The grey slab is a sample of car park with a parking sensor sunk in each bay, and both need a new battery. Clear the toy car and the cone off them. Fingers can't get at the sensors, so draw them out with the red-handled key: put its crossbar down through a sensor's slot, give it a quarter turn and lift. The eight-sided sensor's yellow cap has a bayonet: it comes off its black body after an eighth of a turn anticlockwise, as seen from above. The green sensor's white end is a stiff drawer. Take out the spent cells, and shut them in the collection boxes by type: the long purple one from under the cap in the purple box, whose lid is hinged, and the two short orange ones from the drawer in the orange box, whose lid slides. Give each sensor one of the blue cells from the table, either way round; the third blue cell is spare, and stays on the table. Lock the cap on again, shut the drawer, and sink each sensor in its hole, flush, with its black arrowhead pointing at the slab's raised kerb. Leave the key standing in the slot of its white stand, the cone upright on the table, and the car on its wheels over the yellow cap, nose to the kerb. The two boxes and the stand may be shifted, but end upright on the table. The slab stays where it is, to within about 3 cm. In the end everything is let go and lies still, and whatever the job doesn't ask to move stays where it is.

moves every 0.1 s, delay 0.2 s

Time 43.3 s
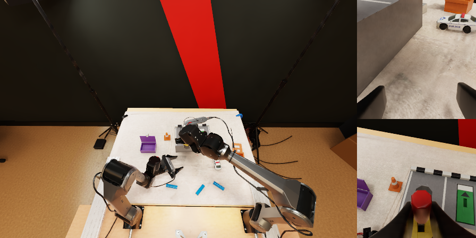C551 R509645351482563576597498525016 L498706339582538542546499411070

R497524493505491502490
R496526497505491503490
R496522499505492503490
R497524502505492503490
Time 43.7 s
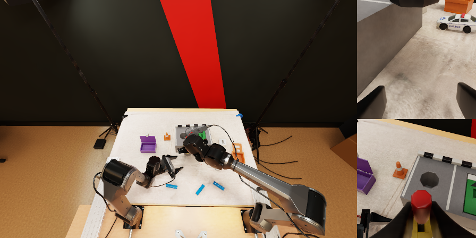C551 R509655346476563573594498533016 L498706339582538542546499411070

R498525503505492504490
R498522504505493504490
R498519503505495503490
R497515504505496503490
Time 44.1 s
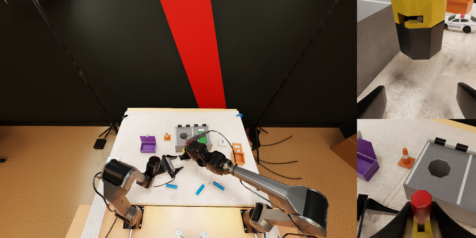C551 R509670345467563570590499544016 L498706339582538542546499411070

R497512505505497503490
R497511505504498502490
R498509504504500502490
R498506504504500501490
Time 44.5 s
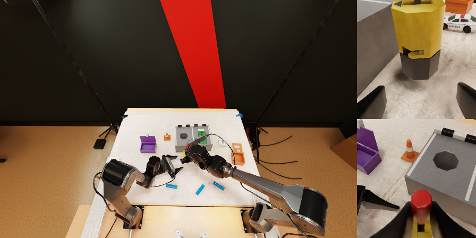C551 R509678345462562569587500548016 L498706339582538542546499411070

R498504504503500501490
R498503504503500501490
R499503503503501502490
R499502503504501502490
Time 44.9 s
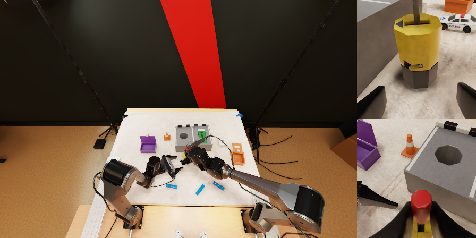C551 R508682345462562568587500549016 L498706339582538542546499411070

R499501503504501501490
R500502503503501501490
R500502503
R501502502
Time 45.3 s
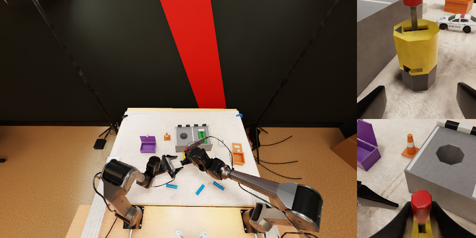C551 R508683345461561569587500549016 L498706339582538542546499411070

R501501502
R502501502
R502502501
R502502501
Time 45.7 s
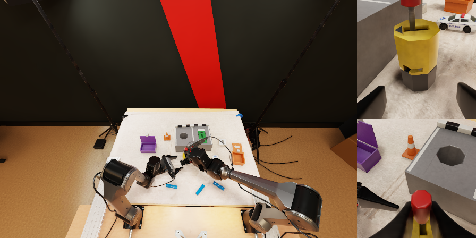C551 R508683345460560569587501549016 L498706339582538542546499411070

R502501501
R502501501
hold
hold
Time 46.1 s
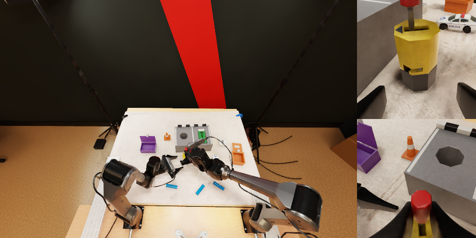C551 R508683346460559570587500549016 L498706339582538542546499411070

hold
hold
L506502504
L512505508500498500500
L518506513501496500500
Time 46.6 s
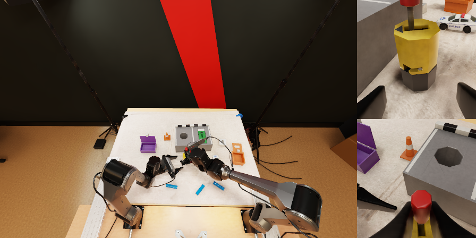C551 R508683346461559571587500549016 L499707338582538542546499411070

L520504517502495499500
L519502517502495499500
L513500513501497499500
L511499511501497499500
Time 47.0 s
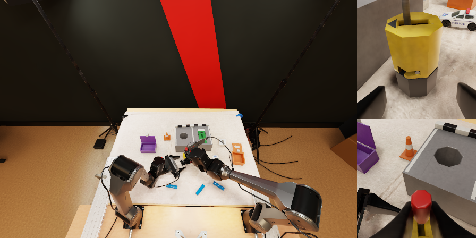C551 R508683346461559571587500548016 L503710340581539544548499412070

L510499510501498499500
L511499510501497499500
L509498510501498498500
L508498510501498498500
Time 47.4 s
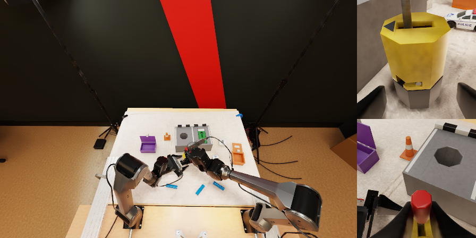C551 R508683346461559571587500548016 L506711342580540546550499413070

L509498510502498498500
L507497508
L506497507
L506497507
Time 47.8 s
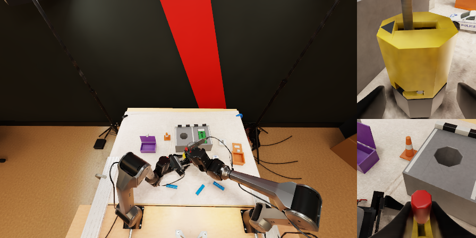C551 R508683346461559571587500548016 L508712343579539547551499414070

L505496507
L505496506
L503495506
L503496505
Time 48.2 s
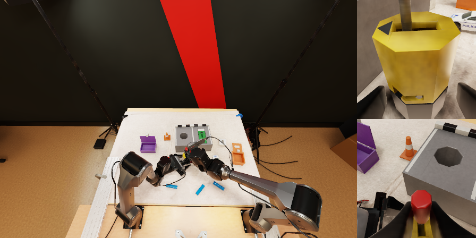C551 R508683346461559571587500548016 L509713344579539547552499414070

L503495506
L503495506
L502496504
L501498502
hold
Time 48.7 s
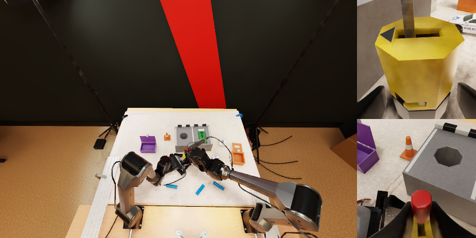C551 R508683346461559571587500548016 L510712345579538548552499415070

hold
L501499501500499500460
L500499500500499500460
L500499500500500500460
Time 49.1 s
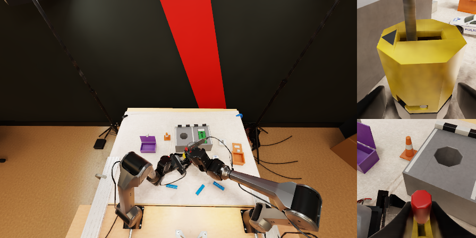C551 R508683346461559571587500548016 L510712345579538548552500415064

L500499500500500500460
L500500500500500500460
L500500500500500500460
hold
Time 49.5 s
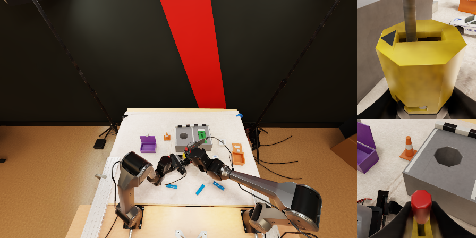C551 R508683346461559571587500548016 L510712345579538549553499415046

hold
R500500500500495499490
R501500500500490499490
R501501499500483499490
R501499498499479500490
R502499497499475500490
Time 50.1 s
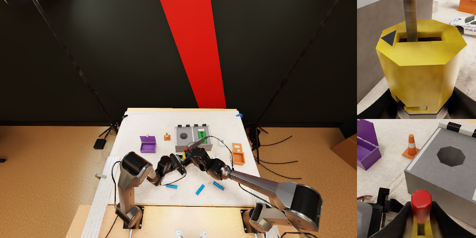C551 R508684346458560568584498554016 L510712345579538549553499415046

R502500496500474500490
R502500495500473500490
R503500494500474500490
R502500495500474500490
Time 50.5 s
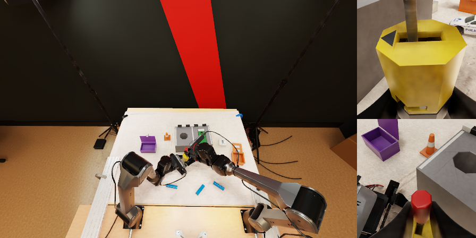C551 R508684346442560555568499573016 L510712345579538549553499415046

R502499496500474500490
R501499497499473500490
R501500497499473500490
R501500497499474500490
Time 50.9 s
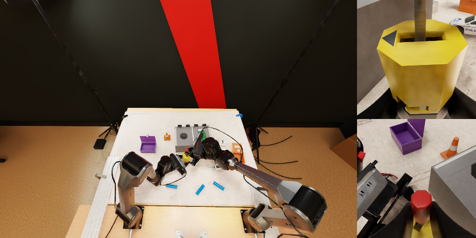C551 R509684345429560537545499589016 L510712345579538549553499415046

R501499497499474500490
R502499496500474500490
R502499495500474501490
R503499495501474501490
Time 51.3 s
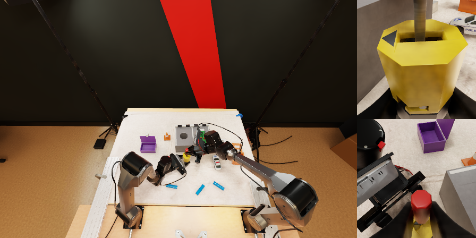C551 R509684344421560515518498598016 L510712345579538549553499415046

R503499495501474502490
R503499494501474502490
R503499494501475502490
R504499494501475502490
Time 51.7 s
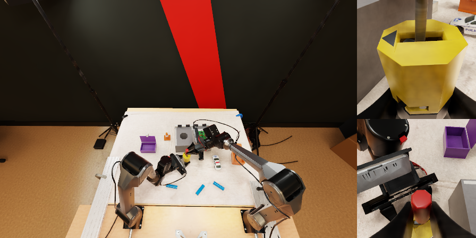C551 R509684344420559494489495599016 L510712345579538549553499415046

R504499494501475501490
R505499494503477502490
R506499494504479502490
R506499493507486505490
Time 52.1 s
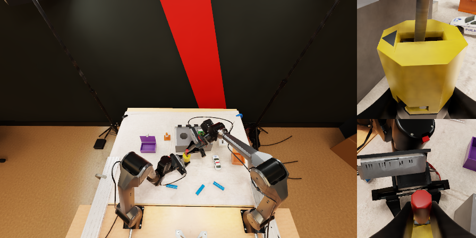C551 R509683343423559474461490592016 L510712345579538549553499415046

R507499492510493507490
R504499496507498506490
R501498500503500504490
R499496503
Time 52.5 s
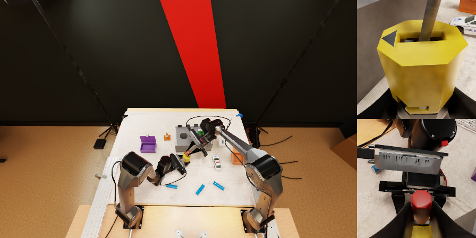C551 R510683341426558468448479583016 L510712345579538549553499415046

R498494505
R498490504
R499487504
R500487502
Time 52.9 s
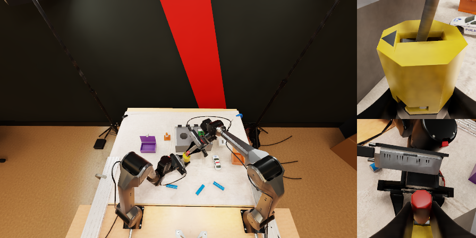C551 R510683342425558469448477582016 L510712345579538549553499415046

R499485502498501501490
R499484502
R499484502497501501490
R500486501497501500490
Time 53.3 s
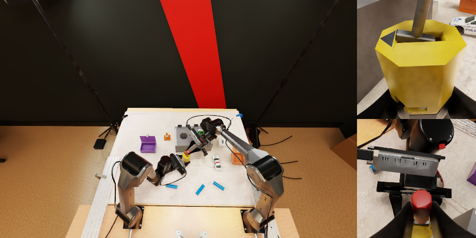C551 R510682342425558469448477582016 L510712345579538549553499415046

R500488501496501500490
R500491500497501500490
R500493500497501501490
R500494500
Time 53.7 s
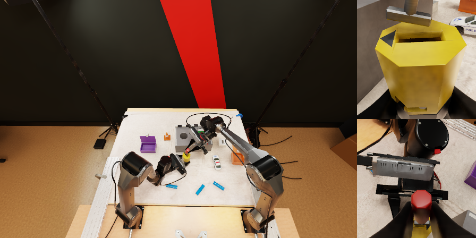C551 R510679343425558468448478582016 L510712345579538549553499415046

R500494500
R500493500
R500494500
R500495500
R500496500
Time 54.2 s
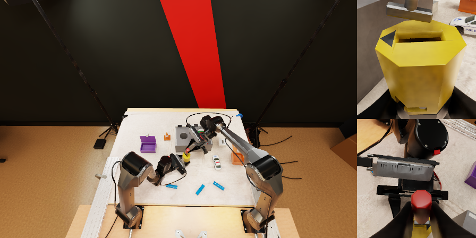C551 R510678343426558468448479583016 L510712345579538549553499415046

R500498500
hold
hold
hold
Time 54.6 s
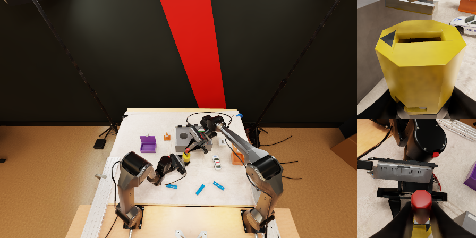C551 R510677343425557467448480583016 L510712345579538549553499415046

R503493505500504500490 L500500500500500500524
R507487509501507500490 L500500500500500500524
R516485520501512500490 L500500500500500500521
R522485529503515501490
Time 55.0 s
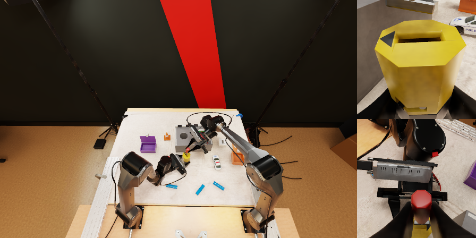C551 R510677343424557468450481585016 L510712345579538549553499415056

R520491527503513501490
R521495528502513500490 L495498497
R523497529502513500490 L491496494
R526498532502514499490 L488495491
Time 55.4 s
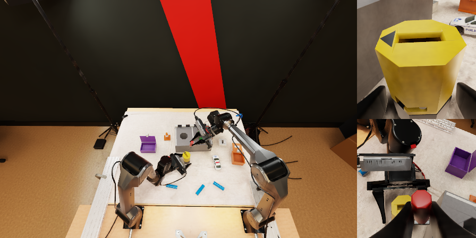C551 R516672352420557480463480591016 L510712345579538549553499415069

R528497535503514499490 L486497489
R528496536503515499490 L485497489
R526495536504514499490 L486497490
R517496526503510499490 L490499492
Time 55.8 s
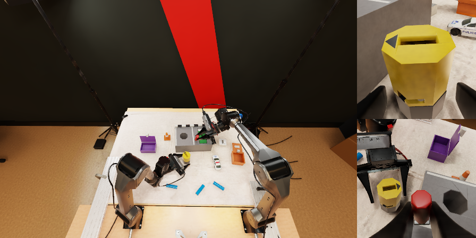C551 R525672361418556492478481596016 L508710344579537549553500415069

R515498524503509499490 L492500493
R514500522503508499490 L492501493
R515501523503508499490 L492501493
R512502520503507498490 L493502494
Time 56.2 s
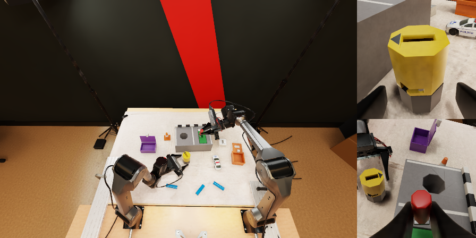C551 R532670369417556503490479597016 L505708342579537549553500415069

R508507515502505498490 L494502494
R504511510502503498490 L494501495
R503513508 L495502495
R503513506 L495502495
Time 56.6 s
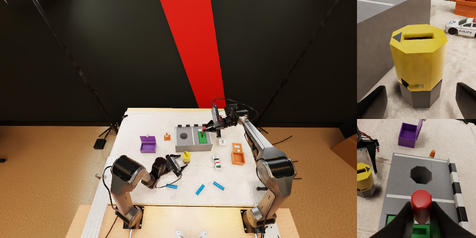C551 R535670374418557509496478598016 L504708342579537549553500415069

R503515504 L496503495
R502516503 L496503495
R502514502 L496503496
R501513502 L496503496
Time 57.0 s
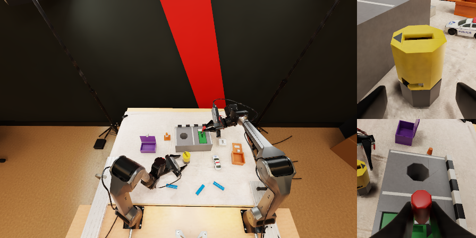C551 R536672375418556510497478597016 L504707341579536549553500415069

R501512502 L497502497
R501511502 L499502498
R501510501
R501508501
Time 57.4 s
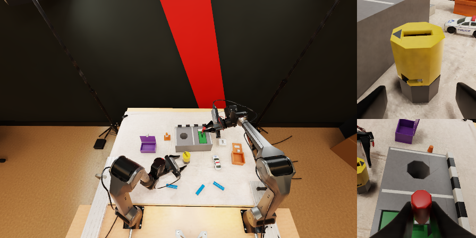C551 R536674375418556510497478597016 L503708341579537549553500415069

R501508501
R501507501
R501507501
R501506501
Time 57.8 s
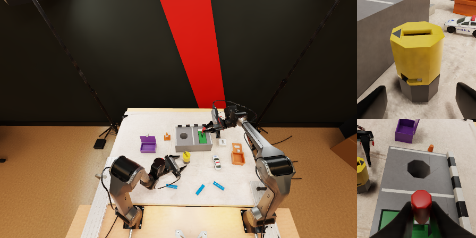C551 R536675375418557510497478597016 L503708340579537549553500415069

R501504501
R500502500
hold
hold
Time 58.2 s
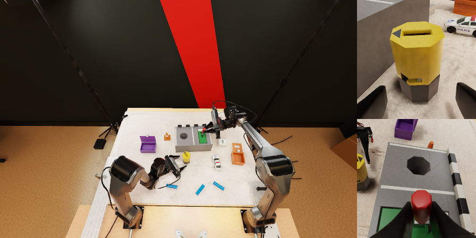C551 R536676375419558511497477597016 L503708340579537549553500415069

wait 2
R500504500
R501509501
R500511500
R500512500
R500510500
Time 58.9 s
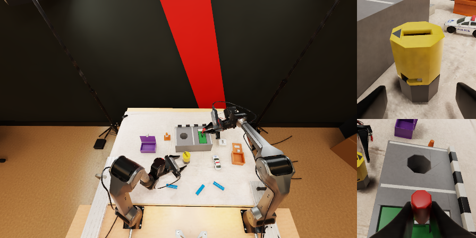C551 R536678375419558511497477597016 L503708340579537549553500415069

R501507499
R501505498499500501490
R501505497497500500490
R500503501493500500490
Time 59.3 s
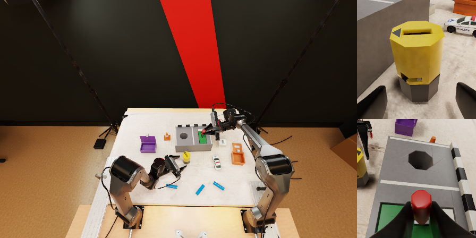C551 R536681375419558511497478597016 L503708340579537549553500415069

R500502504489500500490
R500499504490500500490
R500498504489500500490
R500499505488501500490
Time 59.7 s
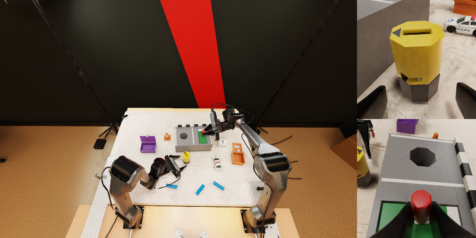C551 R536683375419559507497484599016 L503708340579537549553500415069

R501499505488501500490
R501499504490500501490
R501499502493500501490
R501499500496500501490
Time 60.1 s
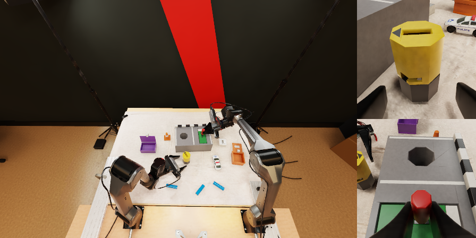C551 R536683377420559502497493600016 L503708340579537549553500415069

hold
hold
hold
hold
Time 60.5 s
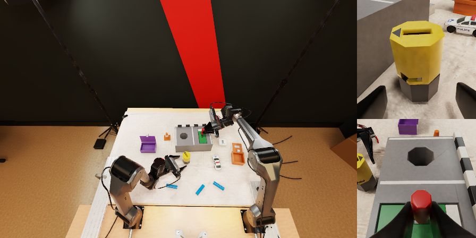C551 R536683378419559499497498600016 L503708340579537549553500415069

hold
hold
hold
hold
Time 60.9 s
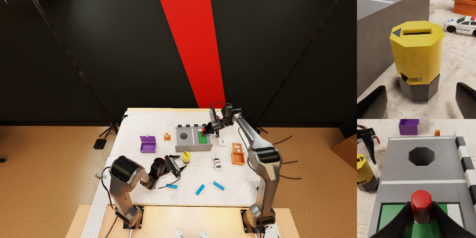C551 R536683378419559498497500600016 L503708340579537549553500415069

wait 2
R499499500500503500490 L496499497500504501500
R498499500500506500490 L493498493500509501500
R498499500500513500490 L489497488500515502500
R498499500500519500490 L487494485501520501500
R498499501500523500490 L485493483501523501500
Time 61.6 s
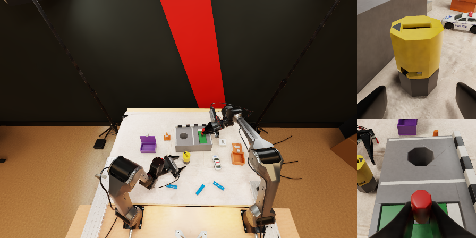C551 R536683378419558501501500600016 L501709339581539544549499413069

R499499502501525500490 L485493482501524501500
R499499503501526499490 L486491484502524500500
R499498503501526499490 L486490484502524500500
R499498503501527499490 L486490485502522500500
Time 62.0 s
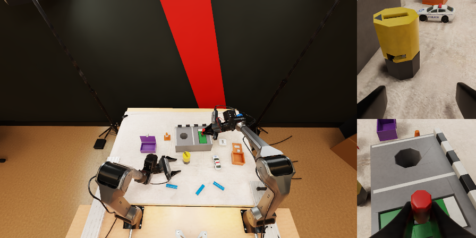C551 R536683377421558519525501597016 L495708333588541524527498404069

R499498502501527500490 L487490486502521500500
R499498502501527500490 L489491489501517499500
R499498502501527501490 L492491491502514499500
R499498502501527501490 L494493494501509498500
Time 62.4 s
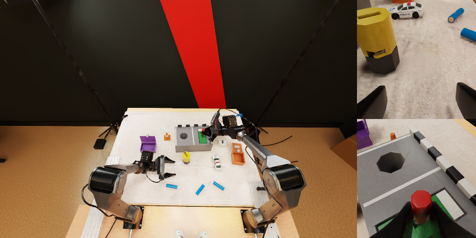C551 R536683377428559537547501588016 L491707329591542504506498400069

R500498501501527501490 L496495496500507499500
R501498501501528501490 L498496499500504498500
R501498501501528501490 L500496501
R501498500501528501490 L500496502
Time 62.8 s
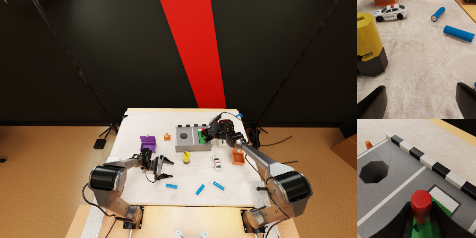C551 R536683378444559557572501569016 L488706326591542493492499400069

R501498500501527501490 L501495503
R502498499501527501490 L501496503
R502499499501527501490 L501496503
R502499499501528501490 L500498502
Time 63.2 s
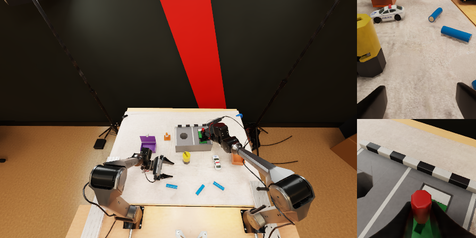C551 R536683378463560571589500546016 L488705326591541491491499400069

R502498499501528502490
R502496499501526502490
R502493500501524501490
R502482500501516500490
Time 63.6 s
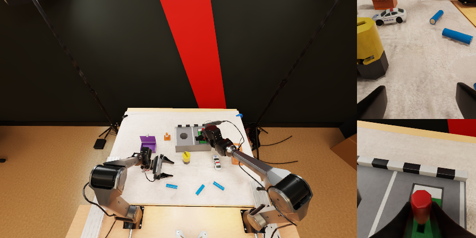C551 R536683378484560578598500520016 L488705327591540492491500400069

R501470500502509500490
R501462500502505501490
R500453501504503501490
R501445501506503502490
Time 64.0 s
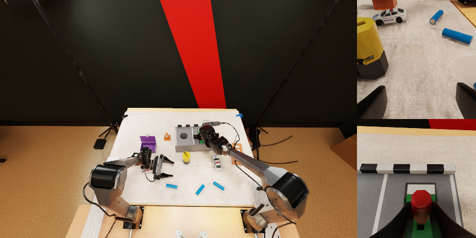C551 R536681377497563578600499505016 L488705326591540492491500400069

R501440502507503502490
R501440499507502502490
R500442496507500502490
R495453482507493502490
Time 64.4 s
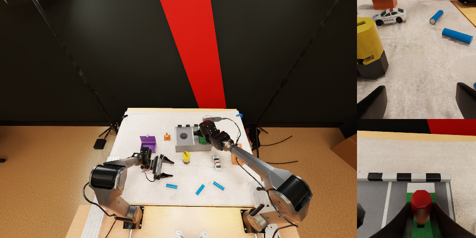C551 R536672377497564576600498505016 L488705326591540492491500400069

R489463469507486502490
R487472470506486503490
R485479467505484502490
R485482464505483502490
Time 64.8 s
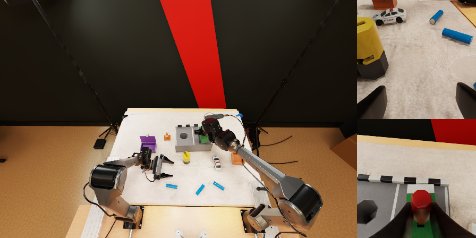C551 R535662372491563577599498513017 L488705326591540492491500400069

R487482469505485502490
R486480467506483503490
R485479464506482504490
R487480469506484504490
